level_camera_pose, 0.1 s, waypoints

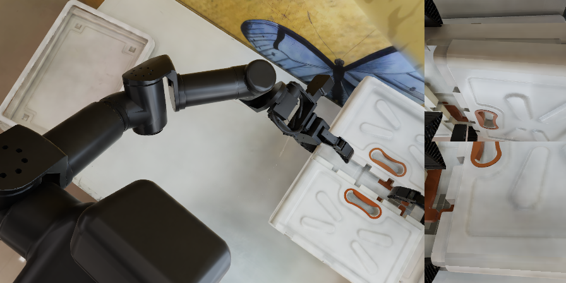R 496 924 10, -32 92 22, 75 39 -53, 105. L 328 918 135, 65 61 -44, 51 -79 -34, 105. Camera 1157, 0 98 19, 100 0 0
R624731252468592522575539447105 L582730284565561456551421466105

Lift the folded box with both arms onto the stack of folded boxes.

R623732254467591524575541448105 L584728281566560454549420466105
